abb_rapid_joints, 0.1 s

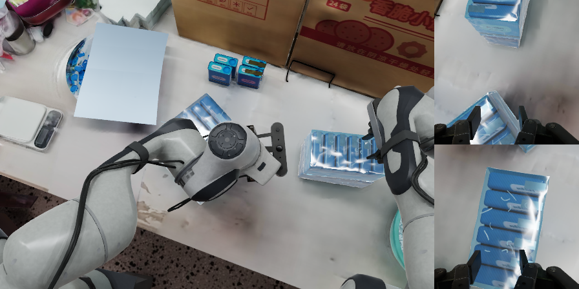R joints -20 13 5 -105 9 109 -125, 558 -408 252, -11 21 -97, 95 30 -5, 53. L joints -25 2 -16 -124 -1 142 34, 464 -106 265, 19 -21 -96, -95 -27 -13, 53. Camera 199 -55 1237, 27 6 -96, 21 -98 0
T_ROB_R: MoveAbsJ [-19.5,12.8,5.5,-105.0,8.6,108.5,-124.7], vmax, fine, tool0;
T_ROB_R: g_MoveTo 53.0;
T_ROB_L: MoveAbsJ [-25.5,2.2,-15.9,-123.8,-0.9,142.1,34.3], vmax, fine, tool0;
T_ROB_L: g_MoveTo 52.6;

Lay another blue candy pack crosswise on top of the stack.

T_ROB_R: MoveAbsJ [-22.0,12.3,3.8,-106.6,12.2,110.9,-124.9], vmax, fine, tool0;
T_ROB_R: g_MoveTo 52.9;
T_ROB_L: MoveAbsJ [-25.3,14.0,-16.1,-110.1,-3.5,136.6,40.4], vmax, fine, tool0;
T_ROB_L: g_MoveTo 52.9;
